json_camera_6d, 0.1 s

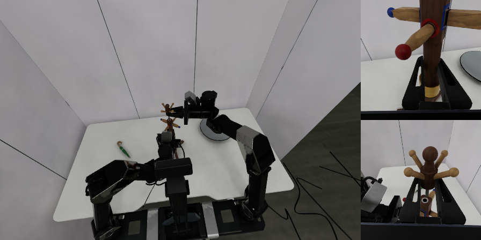R -48 -34 664, -100 0 5, 3 -74 67, 22. L -47 56 756, 7 -74 67, 100 2 -8, 21. Camera 809, -3 -66 -75
{"right": {"position": [-0.048, -0.034, 0.664], "rotation": [-0.040, -0.671, -0.741, 0.035, -0.742, 0.670], "gripper": 0.022}, "left": {"position": [-0.047, 0.056, 0.756], "rotation": [-0.052, -0.669, -0.741, 0.996, 0.015, -0.084], "gripper": 0.021}}

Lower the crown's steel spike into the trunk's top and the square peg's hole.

{"right": {"position": [-0.047, -0.034, 0.660], "rotation": [-0.032, -0.664, -0.747, 0.028, -0.748, 0.663], "gripper": 0.000}, "left": {"position": [-0.047, 0.058, 0.757], "rotation": [-0.046, -0.676, -0.736, 0.996, 0.022, -0.082], "gripper": 0.000}}
